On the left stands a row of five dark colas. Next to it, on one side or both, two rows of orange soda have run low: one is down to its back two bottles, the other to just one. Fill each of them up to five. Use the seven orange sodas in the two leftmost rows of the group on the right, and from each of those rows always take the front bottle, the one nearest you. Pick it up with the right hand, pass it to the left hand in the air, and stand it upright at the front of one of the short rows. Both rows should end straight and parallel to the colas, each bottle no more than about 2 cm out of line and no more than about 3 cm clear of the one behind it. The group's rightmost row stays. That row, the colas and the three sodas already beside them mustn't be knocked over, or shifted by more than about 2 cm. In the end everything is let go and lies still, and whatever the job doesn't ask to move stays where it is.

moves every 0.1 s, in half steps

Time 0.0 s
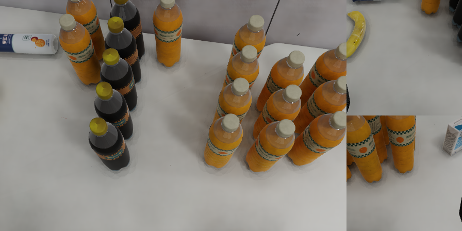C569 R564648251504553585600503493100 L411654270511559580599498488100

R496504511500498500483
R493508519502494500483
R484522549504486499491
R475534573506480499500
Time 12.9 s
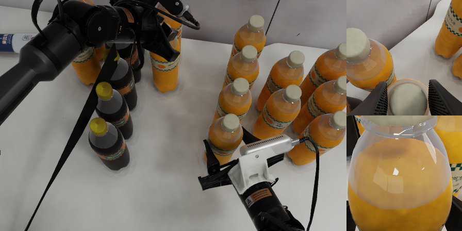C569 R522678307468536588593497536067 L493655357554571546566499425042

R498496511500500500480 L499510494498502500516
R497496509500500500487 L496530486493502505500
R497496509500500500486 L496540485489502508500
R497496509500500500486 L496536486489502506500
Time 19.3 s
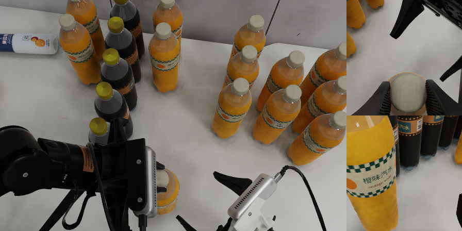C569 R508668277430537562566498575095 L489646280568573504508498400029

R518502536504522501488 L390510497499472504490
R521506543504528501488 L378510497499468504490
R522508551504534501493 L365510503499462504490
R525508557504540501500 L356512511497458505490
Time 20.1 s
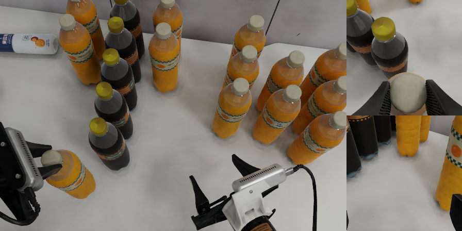C569 R516674292462538584591498542084 L446645289557573538555500416029

R524498563508550501500 L433510614494456501490
R526500559506552501500 L456512631494458499490
R523498555506550499500 L482522645495462497490
R522500551506548499500 L496532651496462499490
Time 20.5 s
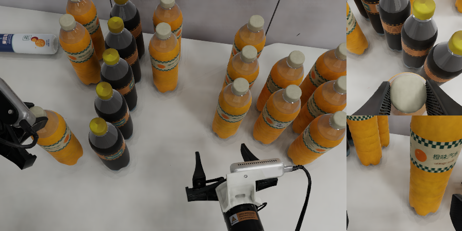C569 R520676300487538592599497515084 L439646310548573549572499431029

R521500545506544499500 L509536646496468501490
R518500540506538499500 L516536639496472501490
R513496530506532499500 L518534615496478501490
R510494525506526497500 L515530595498482500490
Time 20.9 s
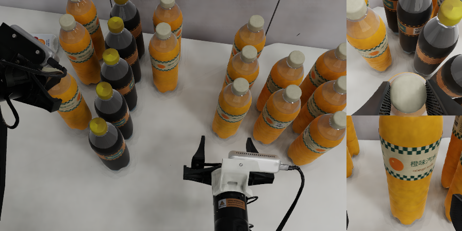C569 R523678306506537593600497494084 L442651331540574554582498443029

R505492519504518497500 L510524565498486502490
R502492514504512497500 L507518545498490502490
R500492510504506499500 L504514526
R499490508 L502510514
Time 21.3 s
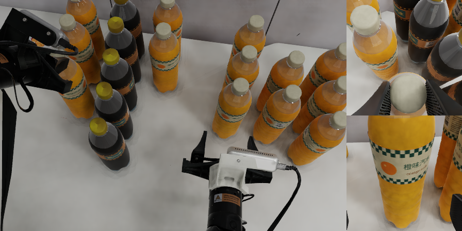C569 R524679307513537592599496488084 L443653337537574556585497447029

R497488507 L501508508
R497488507 L499508506
R497488507 L499508506
R499490504 L499510506
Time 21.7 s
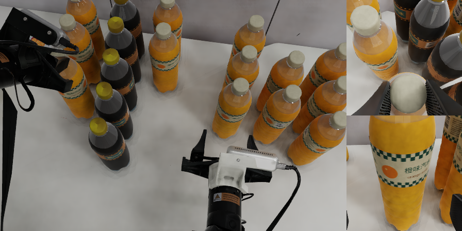C569 R523678308513536592599496487084 L443653337537574556585497447029

R498494502 L501508506
L501504504
hold
hold
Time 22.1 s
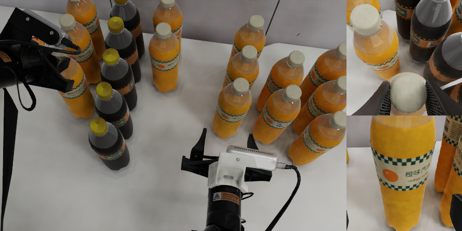C569 R523677308513535593599496487083 L443654338536574556585498447029

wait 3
R502500512 L499506506
R505500521500502500500 L500510512502500500490
R512498551500508500500 L500516514
R516500572500510500500 L500520514504500497490
R515500581498510498500 L499520508
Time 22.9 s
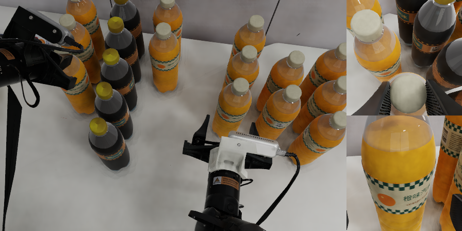C569 R525677316519534592598497481083 L444655340537573557585499447029

R514500577498508498500 L498520502
R509502557498506498500 L496516499
R507504541 L495510497
R503504522498500500466 L495508497500500498523
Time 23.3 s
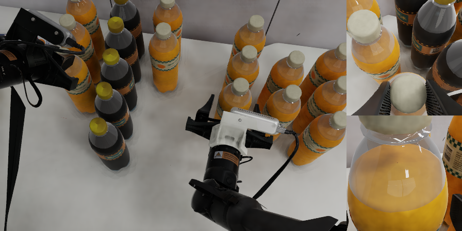C569 R527677325524534591597496476077 L444656341538572558585499447032

R500504510498498500466 L495510497498500500523
R497502505498498500479 L495512495498500500517
R497502505498498500487 L496526486490502502500
R497502505498498500487 L497528484490502502500
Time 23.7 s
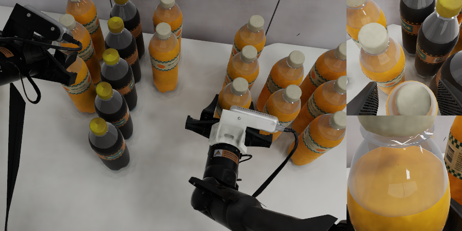C569 R527677326523535591597495477063 L443654343538569561585499448051

R499502504498498500487 L499526484490502502500
L502522486490502502500
R498494500498498502490 L502502489494502501500
R498484498500496502490 L501486494
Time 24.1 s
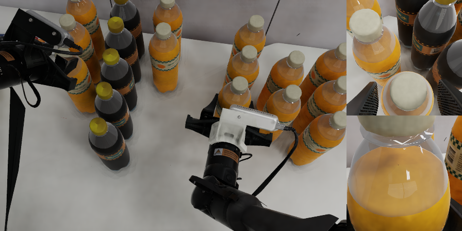C569 R527677326523535591597496477063 L443657340538572558585498447051

R488468486500484502490 L508452489500506502500
R481452471500474500490 L516420483502510500500
R468444452502460500490 L538404460502522500500
R461434445508452499490 L560404434502534500500
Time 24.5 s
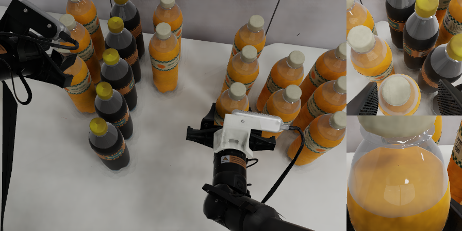C569 R525676320509542590600496492063 L447646337542572554581497441051

R454430440514446500490 L581434408500546502500
R450430439517446503490 L589460397500552502500
R447440435517446505490 L596482390500554502500
R447446433517444505490 L598492389500554500500
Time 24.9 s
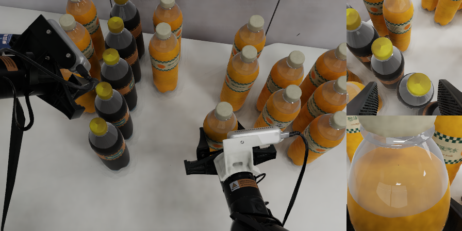C569 R518673309481544588597495523063 L461639321555573541561498421051

R445452432517444507490 L597500385500554500500
R444454430518444509490 L597502385500554500500
R444452430516446512490 L597500383500556500500
R444450430516446512490 L595500384500556500500
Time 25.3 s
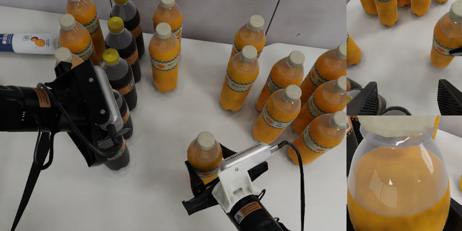C569 R510673295454545577585496553063 L477640303564573522534498406051

R445450434516450514490 L590500391500552500500
R446450440516454514490 L585500397500548500500
R452450451517462516490 L574500415500540500500
R457448460515468516490 L564500429500534500500
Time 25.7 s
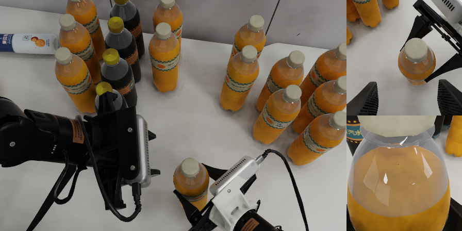C569 R504674284437546563569497572063 L489640287567574505509498400051

R468446475515478518490 L545500452500524500500
R473446486515484518490 L533498466500518500500
R479446495515492518490 L520498483498510498500
R482446503513496518490 L515498492
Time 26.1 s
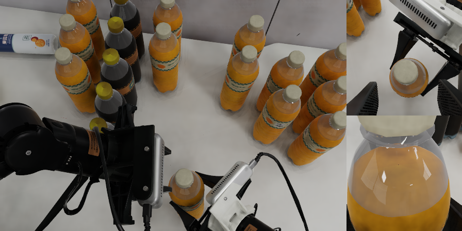C569 R502674281432546557563497577063 L494640282568574498500498400051

R485444506515498520490 L510498496
R485444508513498520490 L508498499
R485446506515498518490 L508498499
R485444506513500518490 L508498499
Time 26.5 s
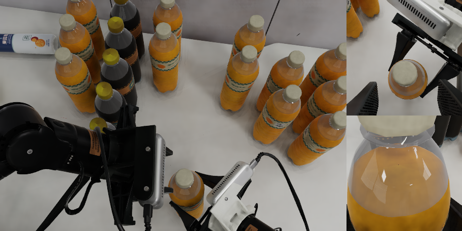C569 R502673281431544558563497578063 L494640282568573498499498400051

R485450508513500516490 L506500499
R489464508510500513490 L504500497
R491476506507500509490
R495486505503500506490
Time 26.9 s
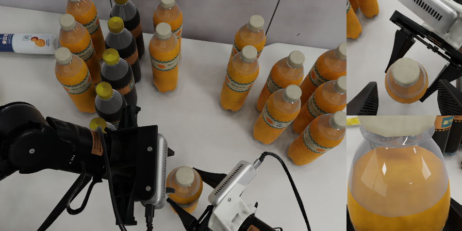C569 R501668281429537559563497578063 L495640282568573497499497400051

R496492503
R498496502
hold
hold
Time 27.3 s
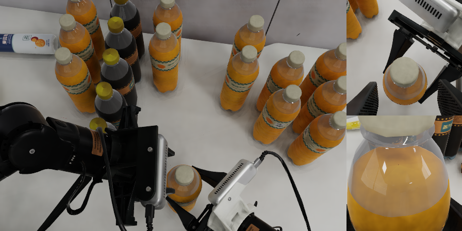C569 R500667282428536560563497577063 L495640281568573497499497400051

hold
hold
L509508503
L516516501
L531530503
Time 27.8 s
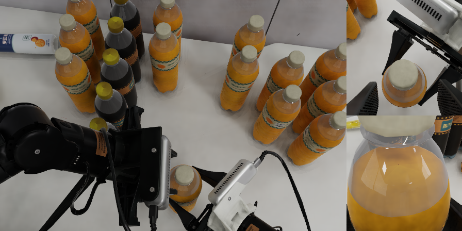C569 R501667282429537560563498577063 L496641281568573497498497400051

L539542506
L535542505
L525534504
L512520502500498500465
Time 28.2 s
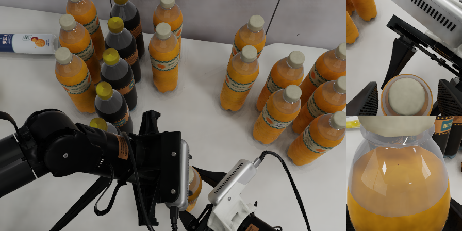C569 R501667282429537559563498577063 L502647282568573497498497400045

L504510501500498500465
L500508500500498500477
L500506500500500502487
L500506500500500502487
L500506500500500502487
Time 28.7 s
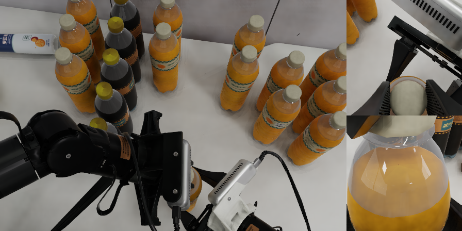C569 R501667282429537559563497578063 L502647282568573497499497400030

R500500500502500500533 L498506500
R500500500502500500533 L500506500
R502506500500500498524 L500500500
R511538492490500489506 L503476504503498493490
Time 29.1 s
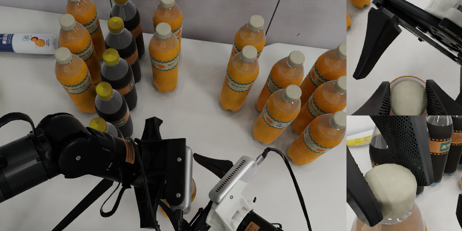C569 R499661283426529561563497578094 L501653281563577494497495400030

R513544490488500488500 L507464507504496489490
R511540490490500489500 L507464507504496489490
R509534491491500491500 L507470507504496489490
R518524483493500495500 L503480508503498491490
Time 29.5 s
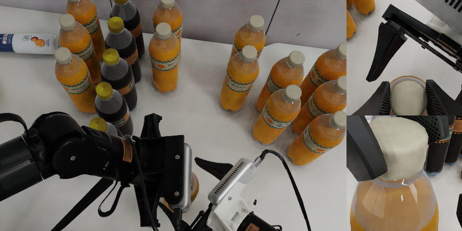C569 R500665282427534560563497578095 L502649282566575497498497400030

R529512477 L501490508501498496490
R537502468 L498498514500496500490
R541496465 L496500523500492500490
R531496479502504502500 L492502536500488500490
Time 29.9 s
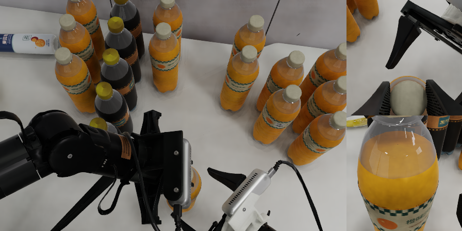C569 R506667277428536559563498578095 L502648283568574498500497400030

R524498496502508500500 L489504544500484502490
R522500525502520500500 L488502554500482502490
R525500545502530502500 L488502565500478502490
R530506562502542502487 L486506575500474502490
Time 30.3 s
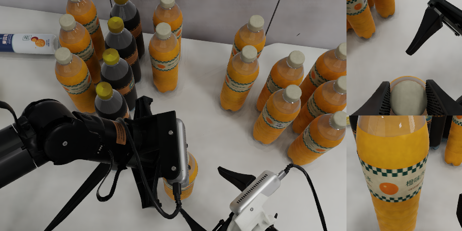C569 R510669280435537567571498570092 L500647290568573505510497401030

R534508576502550502487 L483510584501472504490
R536504587506558501493 L482516590501470504490
R537496595509562503500 L481518596501468504490
R538496597509566503500 L481520600500468502490
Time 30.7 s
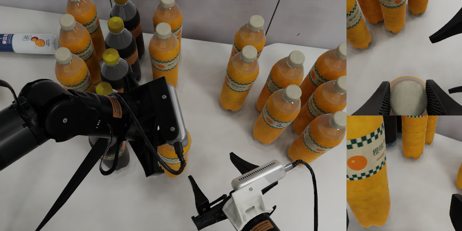C569 R515673292459538583589497546083 L497647304566574516526497404030

R537496593509568503500 L479522600500468502490
R536498585506568501500 L479522598500468502490
R537498581506568499500 L479520595500468502490
R535500578506568499500 L480520588502470502490
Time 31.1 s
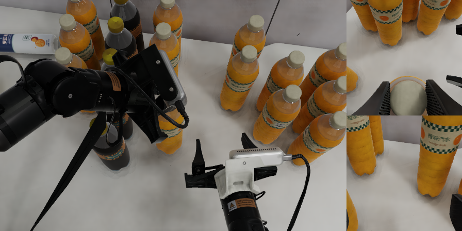C569 R520674306492537592599496510083 L494650318562574526543496410030

R532500576504566499500 L481518582502472502490
R524502577504564499500 L481518574503476504490
R518504578504562499500 L484516565503480504490
R514504573504554497500 L484514553502484502490
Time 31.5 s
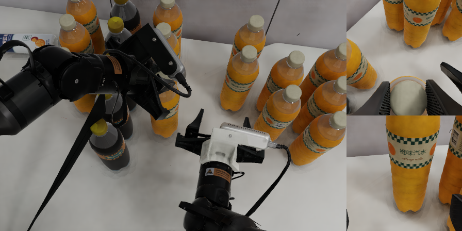C569 R522677319523536590597496477083 L492652328558574534553497415030

R510504565502546498500 L487512547502486502490
R508502547502532498500 L490510536502490502490
R505498534502522498500 L492508528502492502490
R505496519502514498500 L493508521
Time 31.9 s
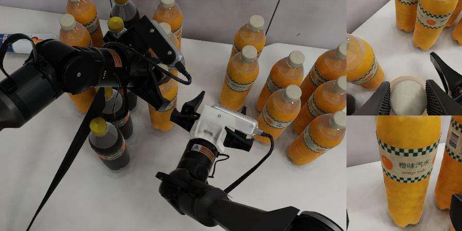C569 R522679327538536585592496461083 L491653331556574536557496418030

R506492509502508498500 L495506517
R505490505 L494506515
R505490503 L494504513
R505490503 L494504513
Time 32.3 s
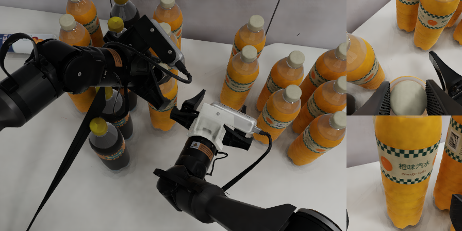C569 R522679327540536584591495459083 L491653332556574536558496418030

R503490504 L494504513
R503492504 L494504511
R502494502 L497502509
hold
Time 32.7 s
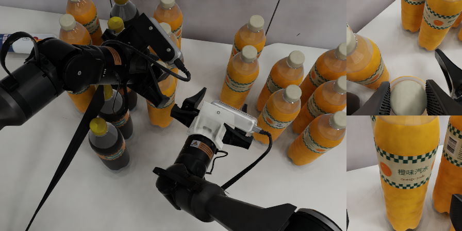C569 R523678328541535584591495458083 L490653333555574538559498419030

hold
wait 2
R507498509500502502500 L501506504
R513498518 L502510510
R529496544500508500500 L500516514502502500490
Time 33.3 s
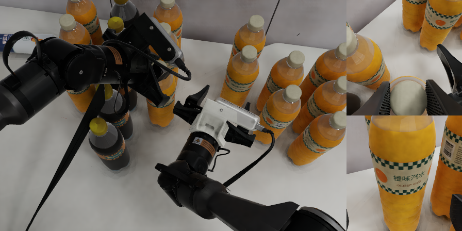C569 R525677329543535584590495456083 L490654334555575538559498419030

R540498562500510500500 L502520514
R542500570500510500500 L501516508502502498490
R537502569498508500500 L500516502
R523502553498504500500 L500514498
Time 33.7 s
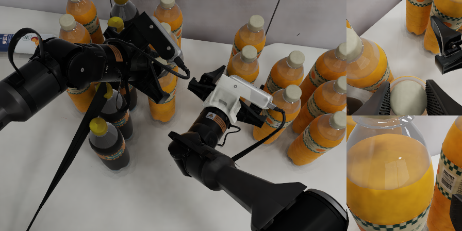C569 R533676340550534580586496449083 L491656336556573539558499419030

R512502539 L499512496
R501504520498498500466 L499510494498500500523
R495504509498498502466 L499510494498500500523
R493506505498498500480 L499512492498502500516
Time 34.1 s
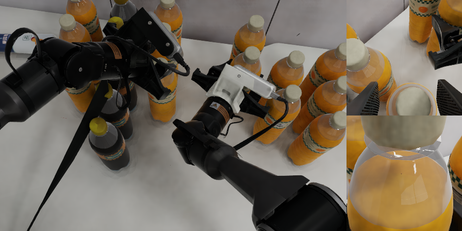C569 R534676344550534579585495448063 L491653338558570542559500420050

R494506501498498500487 L496528485493504505500
R494506501498498500487 L496532485491504507500
R496506501498498502487 L494530487491502507500
R496506501 L494524489493502505500
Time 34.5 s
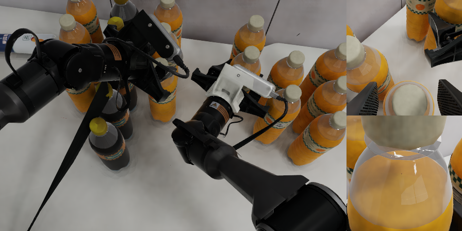C569 R534676344550534579585495448063 L491654337558571540558499419051

R496496499498496502490 L497514492495500505500
R493484497 L497502496
R484466478500482502490 L499480496498502502500
R476448461500470502490 L501460494
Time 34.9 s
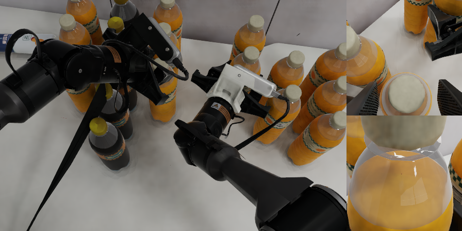C569 R534676342547537580587494452064 L490655335556573538558498418051

R462440439502454502490 L503438481502508500500
R451432431508446501490 L503424469502512498500
R444430426512440500490 L507420444502520498500
R442428428517438503490 L508422426502526500500
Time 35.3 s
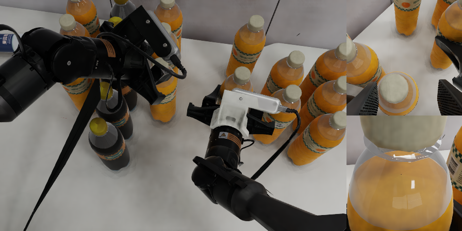C569 R527674329521543588598493480064 L490646330558574534552497415051

R442436428517438503490 L512442407502532500500
R442442426517438505490 L514460397502534498500
R441448424517438505490 L513480393502534498500
R441448422517438507490 L513494391500536500500
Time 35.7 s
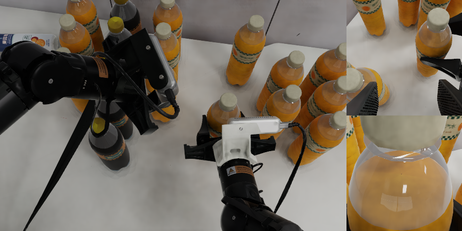C569 R520673314489544589599495514064 L492640315564574523536498407051

R439448421519438507490 L511500391500536500500
R437448419520438509490 L511500391500536500500
R436448417518438509490 L510498395502534498500
R436446417518438511490 L511498401502534498500
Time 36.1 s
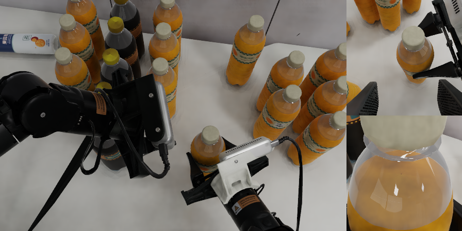C569 R511674298459545579588496548064 L494641298566574510518498402051

R439446421518442511490 L509496414502530498500
R441446424516446514490 L508496422500526498500
R448446437517454516490 L506494436500522498500
R453446449517462516490 L506494446500518498500
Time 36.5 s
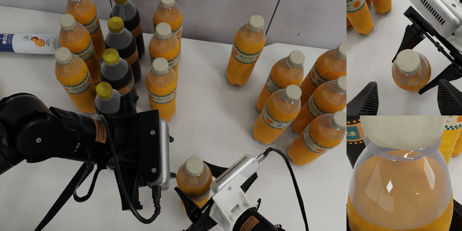C569 R505674285438546564571497571064 L495641286567574501504498400051

R462446466515472518490 L504494461500512498500
R471442480517482518490 L502494471500510498500
R477442496515490520490 L501494482
R480440503515494520490 L502494488
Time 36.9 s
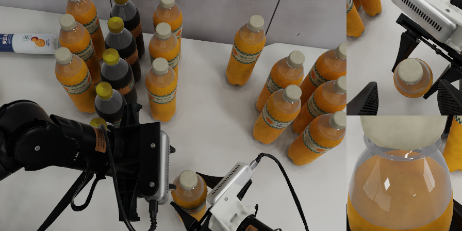C569 R503674280432546557564497577064 L495641283567574498500497400051

R481440509515496520490 L501494492
R483440509517498520490 L501494494
R483442511517498520490 L501494494
R483442511517498520490 L501494494
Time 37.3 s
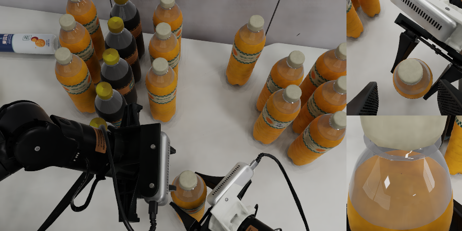C569 R502673280431544557563497578064 L495641283567574497499497400051

R485448508515498516490 L501494494
R489462508510500513490 L501496496
R493478505505500507490
R495488505
